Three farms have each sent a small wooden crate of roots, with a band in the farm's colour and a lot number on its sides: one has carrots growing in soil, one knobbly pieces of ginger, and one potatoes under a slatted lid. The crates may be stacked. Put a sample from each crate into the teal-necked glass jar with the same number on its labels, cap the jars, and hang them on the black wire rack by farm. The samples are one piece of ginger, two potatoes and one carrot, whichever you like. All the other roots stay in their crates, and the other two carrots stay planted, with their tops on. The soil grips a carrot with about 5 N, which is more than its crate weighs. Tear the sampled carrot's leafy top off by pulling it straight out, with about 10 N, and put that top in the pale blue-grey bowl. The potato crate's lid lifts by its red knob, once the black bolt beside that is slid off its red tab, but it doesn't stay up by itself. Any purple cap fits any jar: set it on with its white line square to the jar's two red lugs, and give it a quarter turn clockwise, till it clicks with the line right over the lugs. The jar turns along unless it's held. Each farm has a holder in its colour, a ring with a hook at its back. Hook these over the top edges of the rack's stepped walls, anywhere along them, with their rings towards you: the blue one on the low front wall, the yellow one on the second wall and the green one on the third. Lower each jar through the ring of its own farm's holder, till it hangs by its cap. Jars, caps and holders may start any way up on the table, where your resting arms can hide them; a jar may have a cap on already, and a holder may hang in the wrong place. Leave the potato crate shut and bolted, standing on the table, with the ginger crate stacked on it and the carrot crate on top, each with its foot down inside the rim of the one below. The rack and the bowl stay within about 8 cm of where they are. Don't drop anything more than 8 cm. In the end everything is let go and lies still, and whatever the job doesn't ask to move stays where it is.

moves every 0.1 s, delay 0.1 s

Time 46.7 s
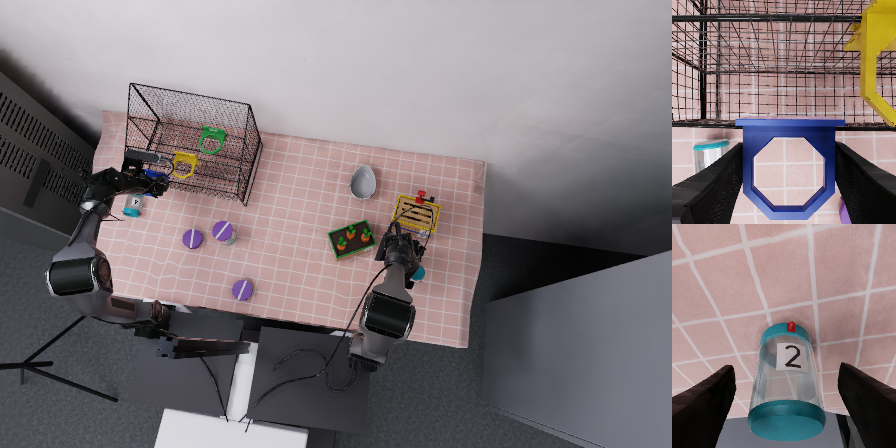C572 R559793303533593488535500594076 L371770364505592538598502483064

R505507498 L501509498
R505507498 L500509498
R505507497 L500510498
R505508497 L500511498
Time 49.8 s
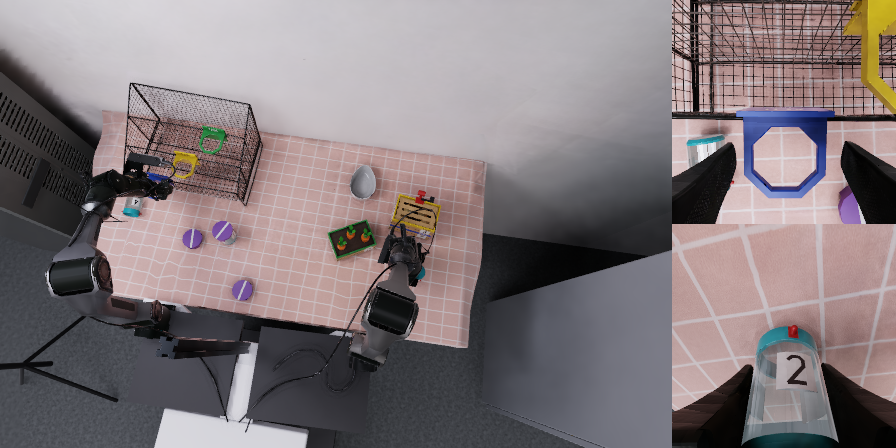C572 R560793303528595489535500594048 L371767361505593536598501483080

R491476506509500514490 L512453495509493498500
R484471508510499516490 L523459500513491495500
R478465510511499518490 L533463504516488492500
R472462513511499519490 L536470506517488490500
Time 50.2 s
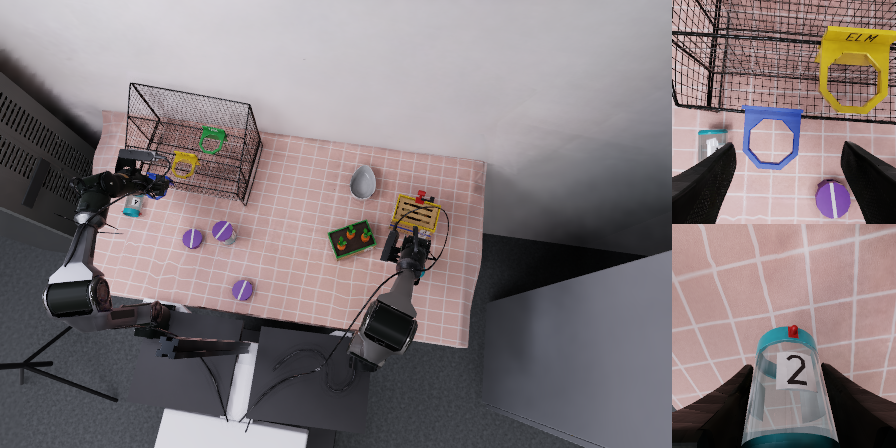C572 R555785304511599497534499594048 L378754361505588547600499492080

R469462514511499518490 L534476505517489488500
R472467512509500515490 L527482504514491489500
R471468512510500514490 L526484503513493489500
R470467513510500513490 L526484502513494489500
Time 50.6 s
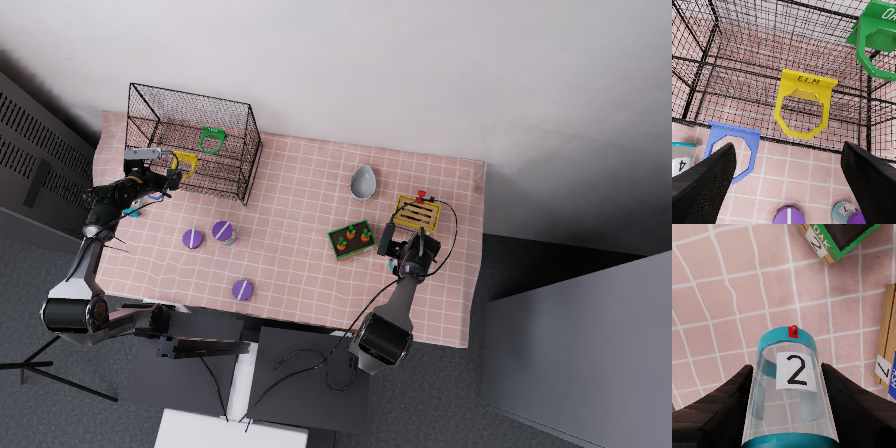C572 R546776308493600505533498594048 L388748362509580560599488502080

R468465514511500512490 L527484501513494488500
R466465515513501511490 L527484499512495487500
R464465516515502510490 L527484498512495486500
R464466516516502509490 L527484497512496485500
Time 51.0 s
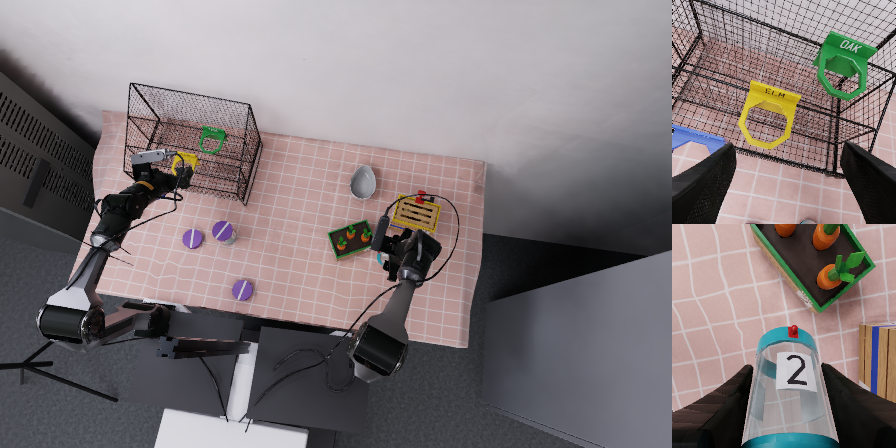C572 R536767311481597516535492593048 L397745363514571569597475505080

R464467516515503509490 L526484496511496485500
R463468516513503510490 L525484495511497485500
R462468515512503511490 L525483494510498484500
R473475511509503508490 L517487496508499489500
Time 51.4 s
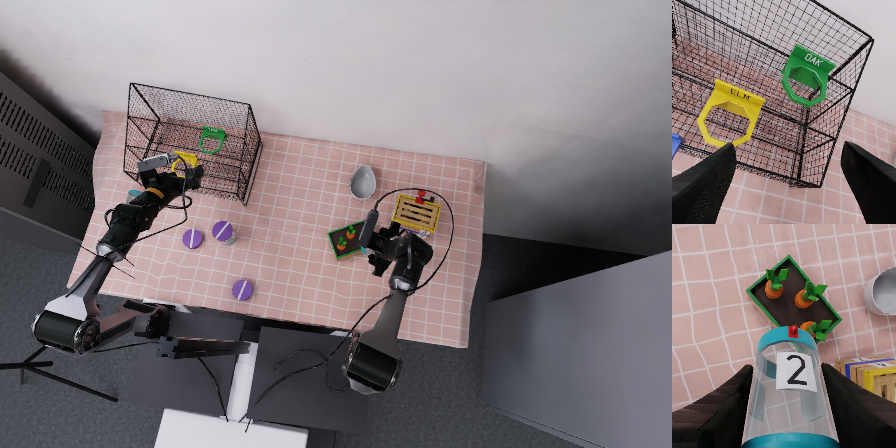C572 R524759316472592528537484591048 L406742361522561576591460506080

R473474512509502509490 L517487495508499488500
R470472514509501510490 L519487493507499486500
R465468516510501512490 L523485491508499483500
R473473512508501509490 L516487493506499487500
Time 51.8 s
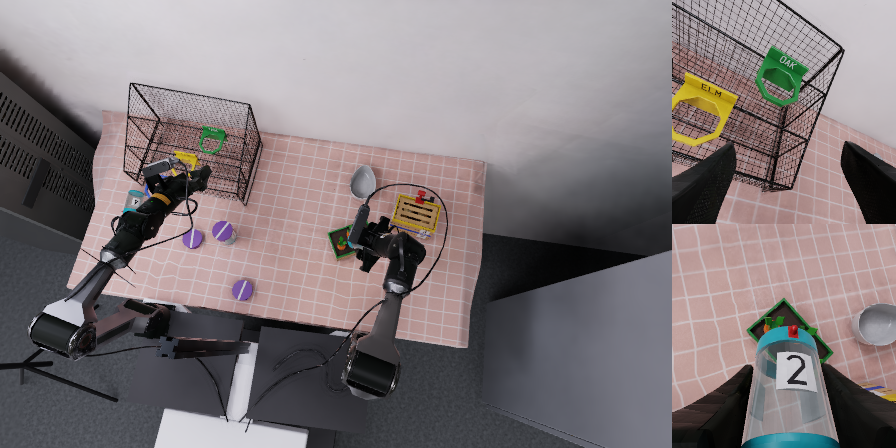C572 R515753319463587534539482590048 L412739360529553579586449503080

R473473512507501510490 L515487492506500487500
R469472513506500512490 L517487490506500486500
R463468516506499514490 L520486488507501484500
R473475512505500511490 L514488491506500487500
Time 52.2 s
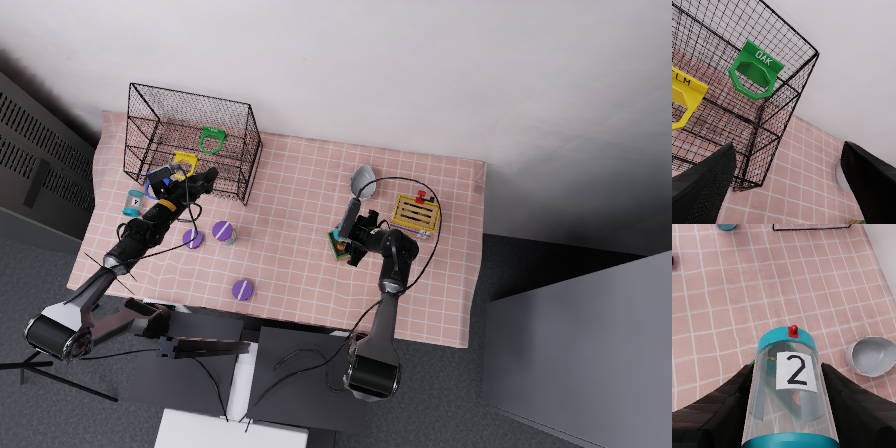C572 R505746323453580537540481590048 L419737357536545581578438500080

R472476512504499511490 L513487490505501486500
R469476513503498513490 L515487488505501485500
R463472516504497515490 L518486485505502483500
R472476512503498512490 L512488489505502488500
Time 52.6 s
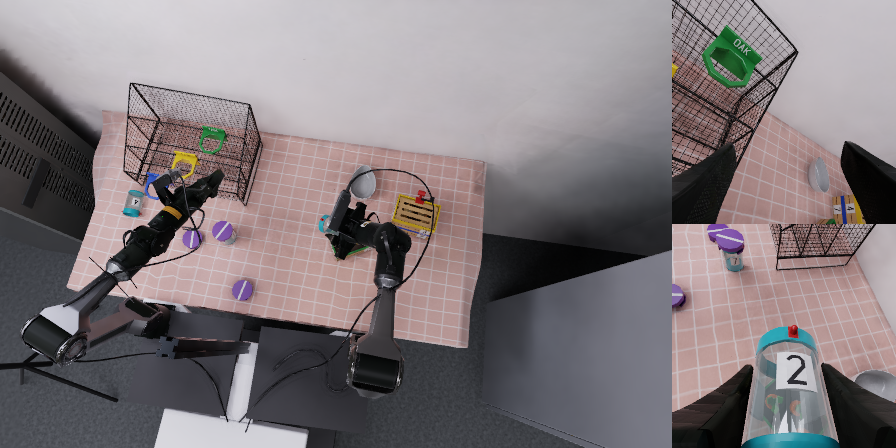C572 R496741326443573537539485591048 L424735354543537582568427498080

R471476511503498511490 L511487489504503488500
R468475513503497512490 L513487486504503486500
R463472515502496514490 L517486483504504483500
R473477512502497512490 L511489487504503488500
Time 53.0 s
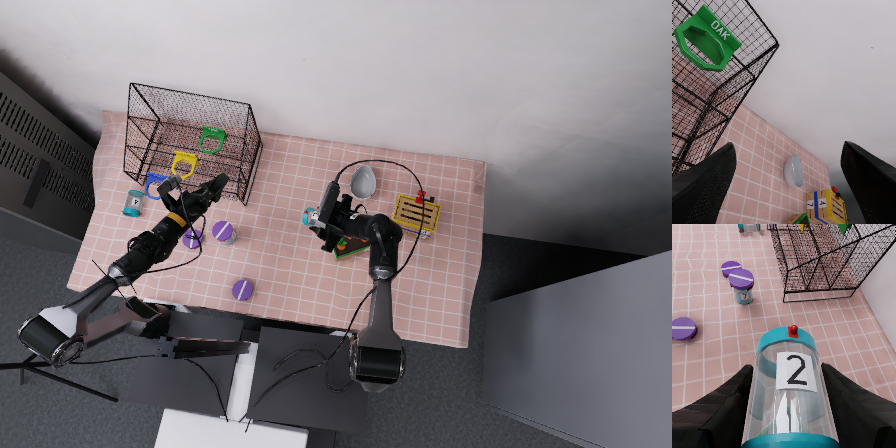C572 R484735330432565533535489593048 L429732350551528581557418493080

R473477512504498512490 L510488486503503487500
R468475513506499512490 L512487483503504485500
R466474515507499513490 L514487481503504484500
R464472518508500513490 L516486478503506481500
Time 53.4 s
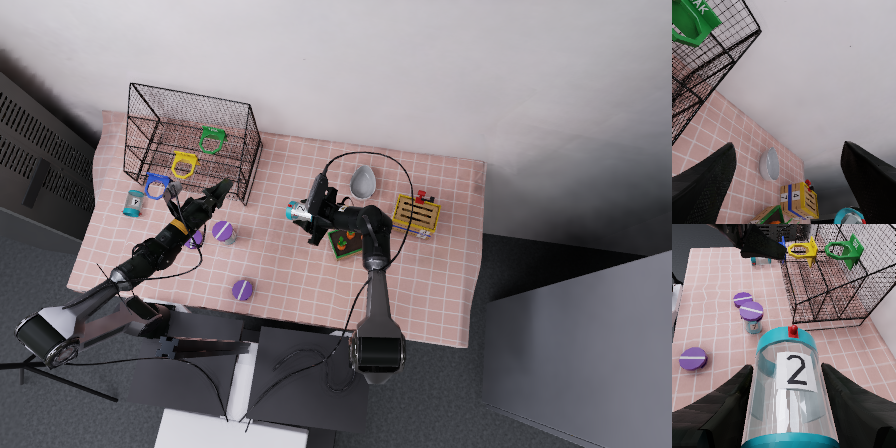C572 R474731332424556531532492594048 L434730345558520579544411490080

R463471519509501514490 L517485475502507478500
R474476516507502511490 L511487481502505482500
R477477514507502510490 L512486479501506482500
R478478514507502510490 L514486476501508480500
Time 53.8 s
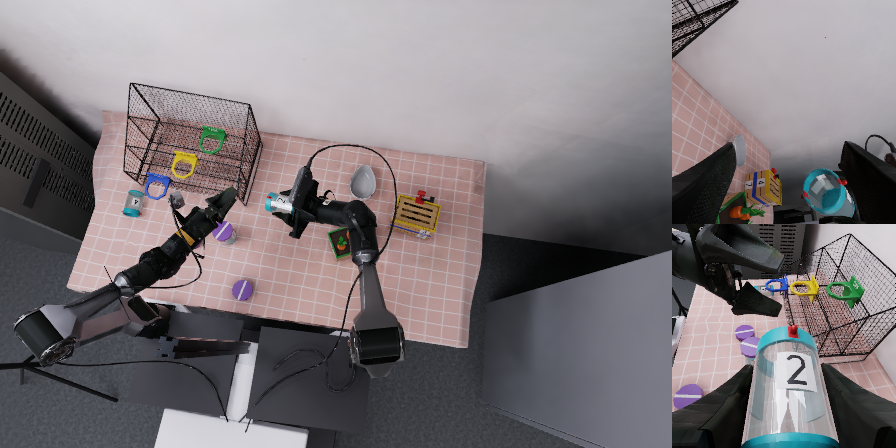C572 R465727335418548532532492594048 L439728339564509576528405488080

R480479514507502509490 L517486473500509478500
R484480512506502508490 L517487475499509478500
R490483510505503506490 L513492482499507484500
R496485508505503505490 L511494489499506487500
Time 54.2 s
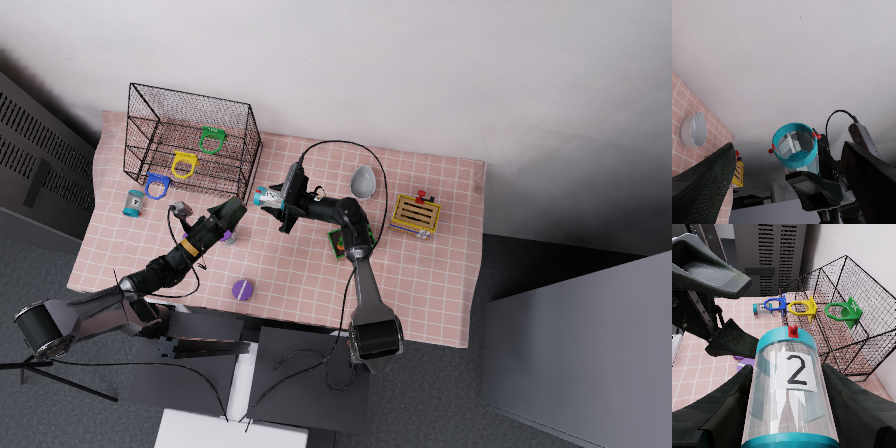C572 R459725338415541534533491594048 L445723331573494569504401487080

R499487506504503503490 L510495493499505490500
R501488505503502503490 L511496495499504492500
R501490504503502502490 L510496495500504493500
R501490504503502502490 L506495496501502495500
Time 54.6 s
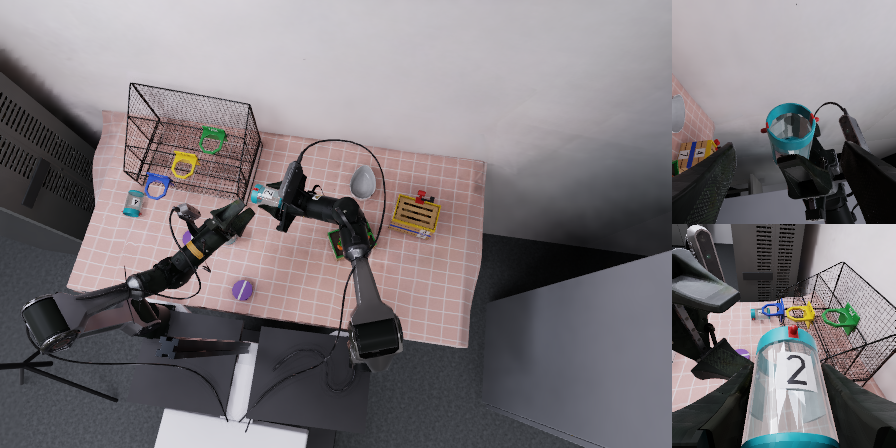C572 R458724338415539534533490594048 L448724330575490566495401491080

R501489504503502502490 L505493499502501496500
R501490503502502502490 L506493501502501497500
R501492502 L507493504502500497500
R501495500 L507493504502500497500
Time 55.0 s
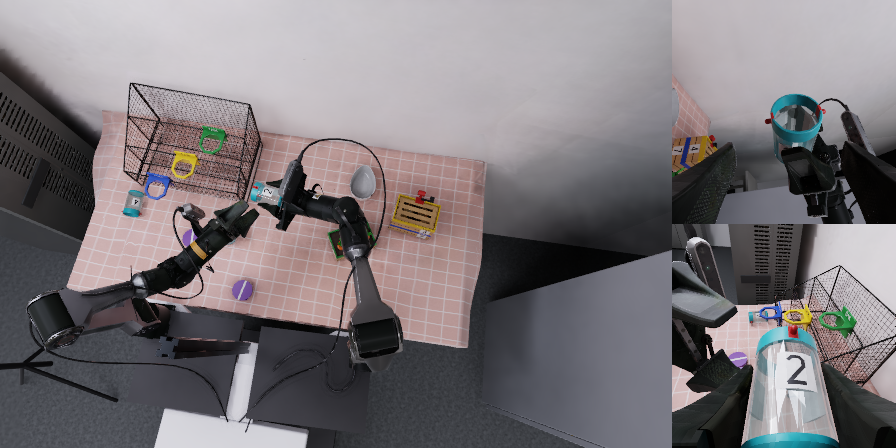C572 R458722339415538536535489593048 L450723330575489565493401491080

R500496499 L505493502502500497500
R500497499 L503494501502500497500
L501494500
L500494500
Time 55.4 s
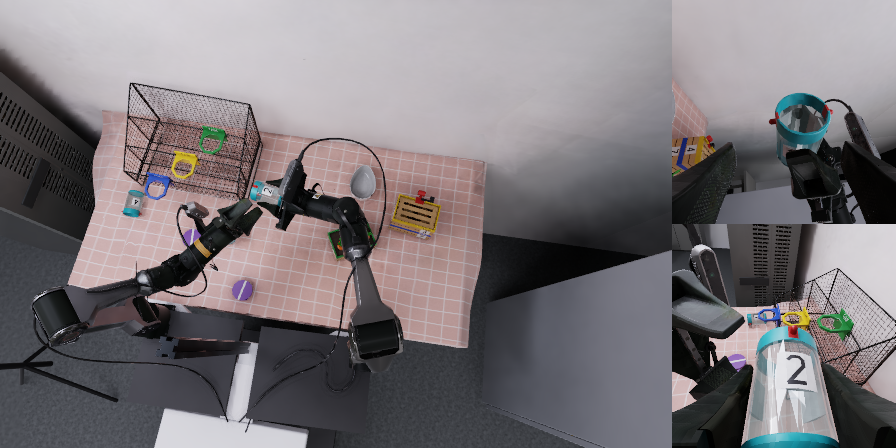C572 R458722339415537537535489593048 L451723331575488565492401490080

L499494500
L499494500
L499495500
L499497500
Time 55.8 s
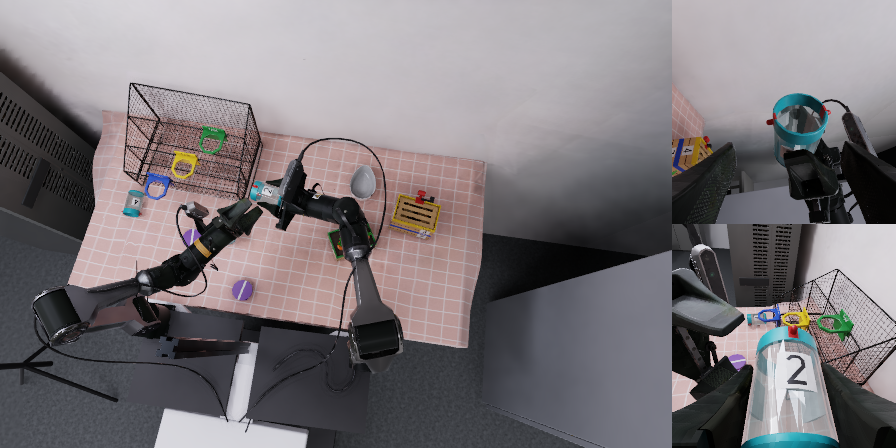C572 R458721339415537537535489593048 L451722331575486564491401489080

hold
hold
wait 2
L507496505502501502496
L513491509504501504500
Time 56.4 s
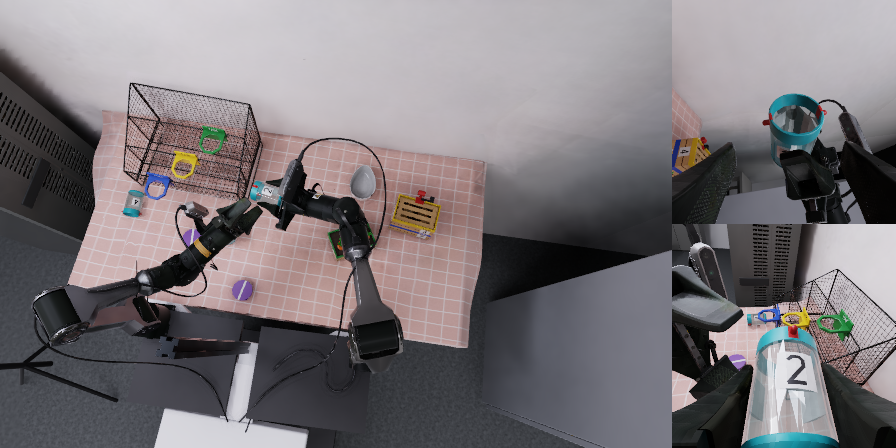C572 R458721339415537537535489593048 L452721331575485564490401488079

L516491512503501504500
L515496511501501504500
L512501510500500504500
L509503508500500503500
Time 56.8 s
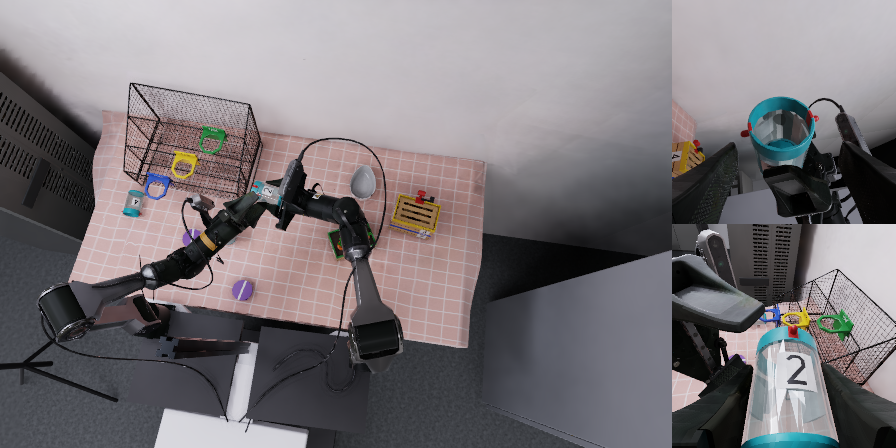C572 R458721339415537537535489593048 L457718334576484563491401486077

L507503507
L506502506
L506501506
L506501507
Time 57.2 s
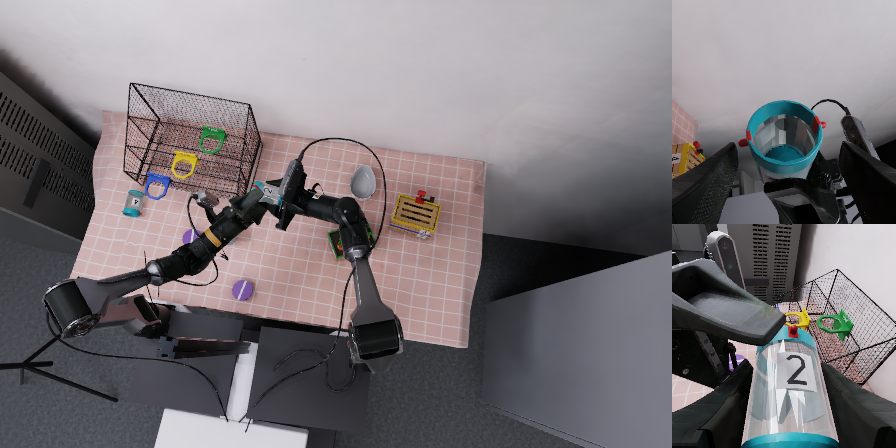C572 R458721339415537537535489593048 L459717336576485563492401486077

L506502506
L504503504
L501503503
L500503502
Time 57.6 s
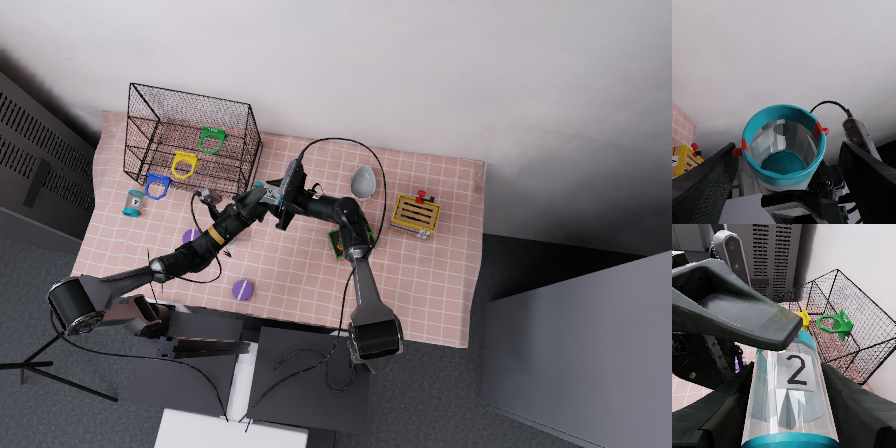C572 R458721339415537537535489593048 L460717337576485563492401486077

L500503502
L500503502
L500502501
hold
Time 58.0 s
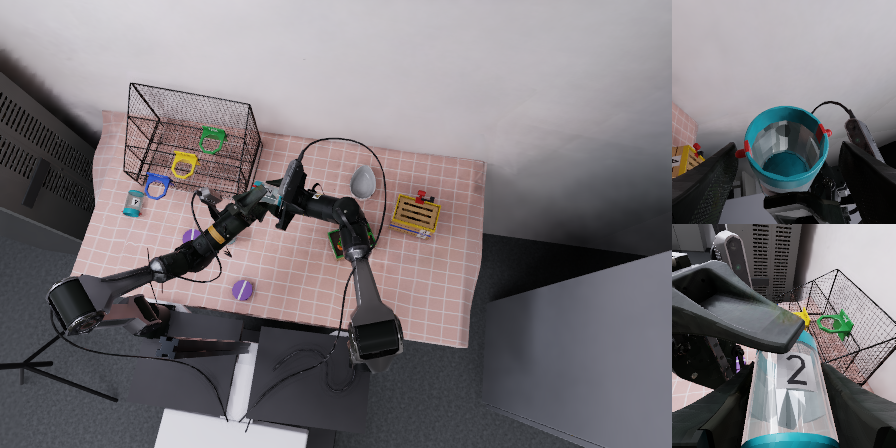C572 R458721339415537537535489593048 L460718338577486563493401486077

hold
hold
hold
L500500500500500500460
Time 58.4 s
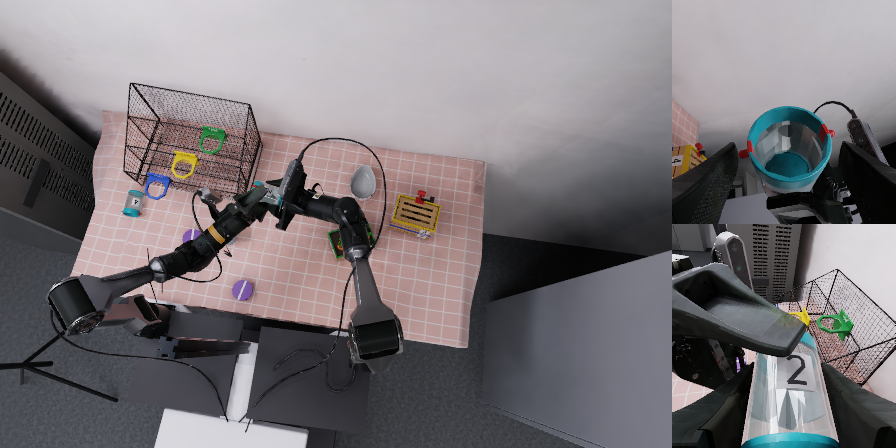C572 R458721339415537537535489593048 L460718338577486563493401486077

L500500500500500500460
L500500500500500500460
L500500500500500500460
L500500500500500500460
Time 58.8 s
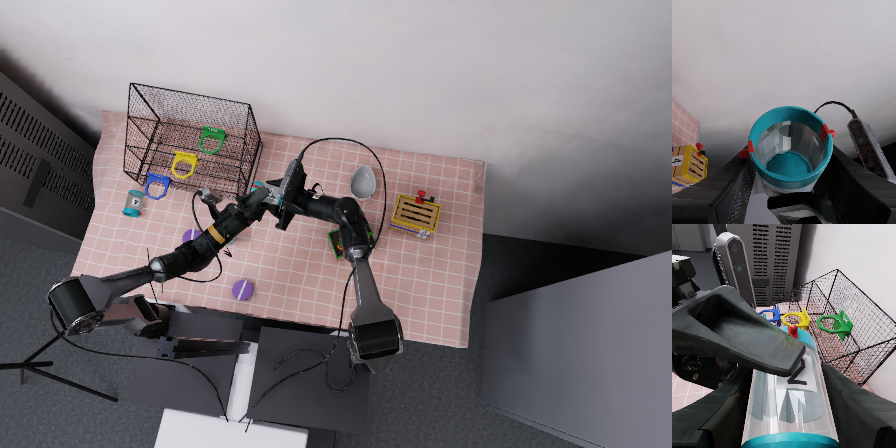C572 R458721339415537537535489593048 L460718338577486563494401486048

L500500500500500500460
hold
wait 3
R501500500500500500518
R501500500500500500518
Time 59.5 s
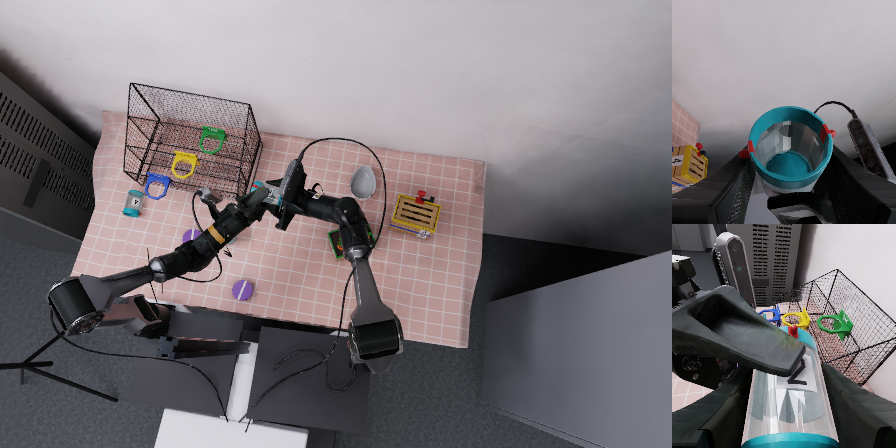C572 R458721339415537537535489593049 L460718338577486563494401486048

R501500500500500500516
hold
R514495495 L500508501503500505490
R527490489 L501519502506501511490
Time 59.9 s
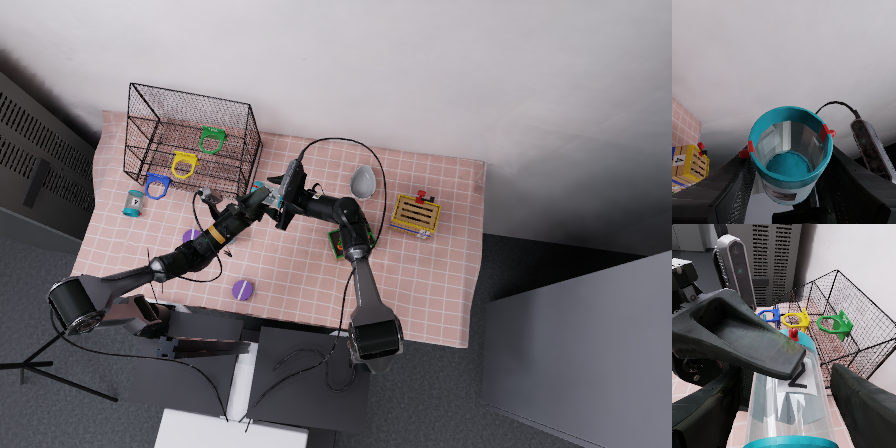C572 R459721339415537537536488593065 L461719338577487563495401486048

R527491489 L501519501506501511490
R520488488 L502526501507501514490
R515482489 L502532502507501518490
R506481492 L502535503509501521490
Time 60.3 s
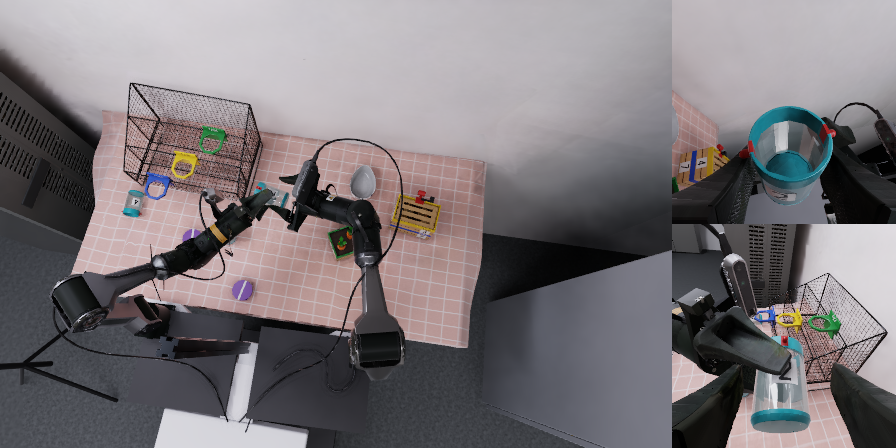C572 R467715337415536539537488592065 L462725339579494561509403478048

R499482495 L502535503509501522490
R497491497 L502535503510501522490
R497498498 L502534503510501522490
R498503497 L502535503510501522490
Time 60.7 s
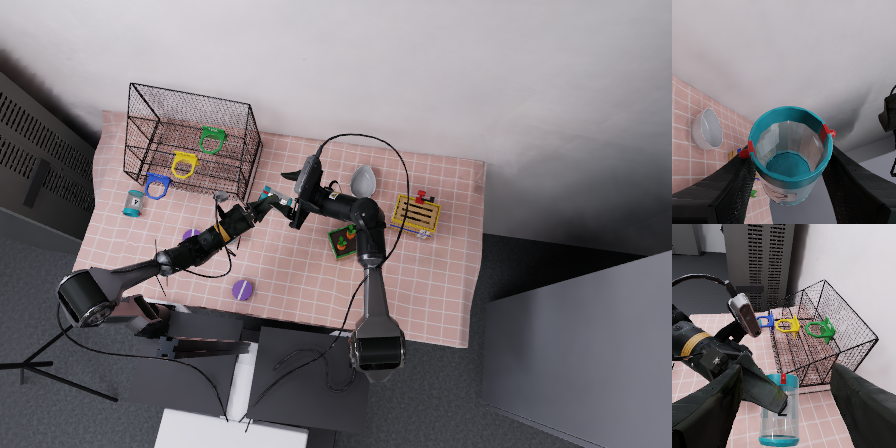C572 R468709337415536540538488592065 L463736340580507559532411467048

R498504497 L502535503510501522490
R498504497 L502536503510501522490
R498504497 L502537502510501521490
R498503498 L503538503510501521490
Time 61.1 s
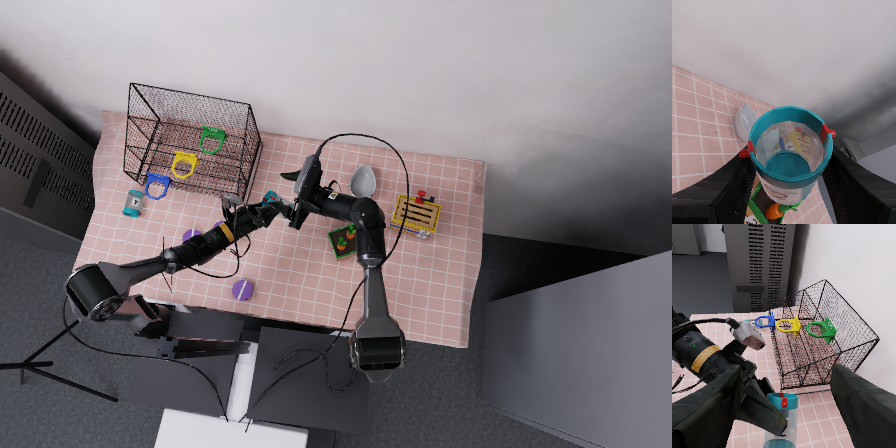C572 R467709336415536539537488592065 L464750341577522559554429456048

R499503499 L503538503510501520490
R500502500 L503540503510501520490
L503539503510501520490
L503539503511500520490
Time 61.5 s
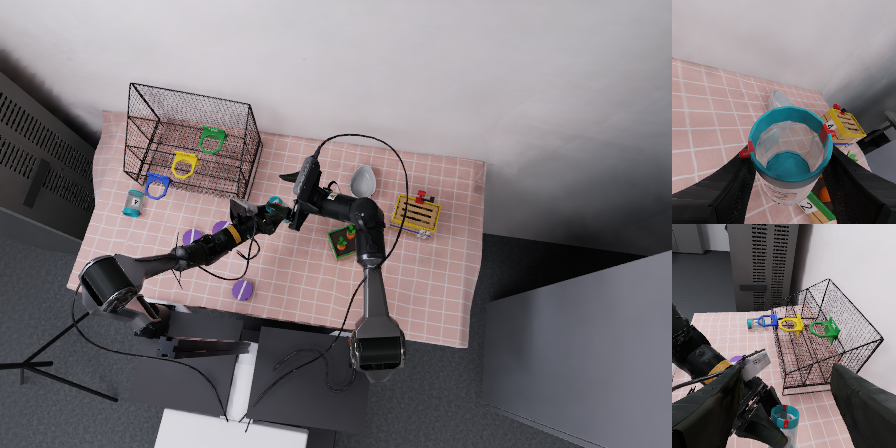C572 R467710336415536538536488593065 L464764342572534561568449448048

R500502501 L503539503511500520490
L502539503511500520490
L502536503510500519490
L501522502507500512490
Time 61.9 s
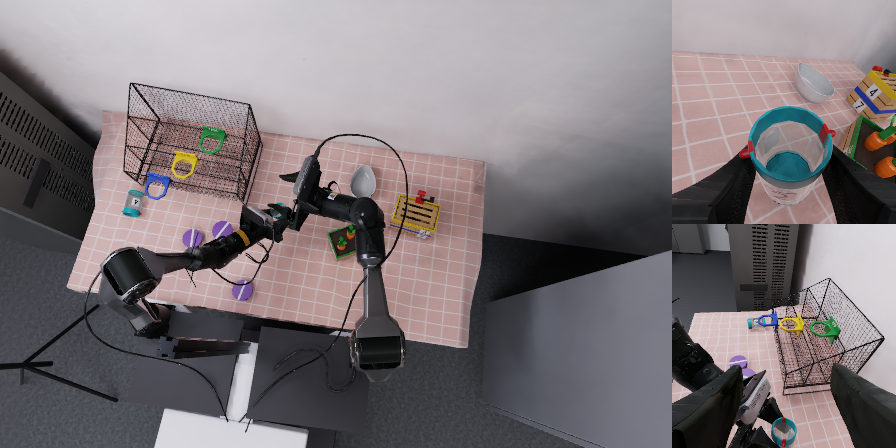C572 R467710336415537538536488593065 L464777342564543563576471443048

L501519502507500512490
L502517501507500512490
L502516501507500511490
L501515501506500511490
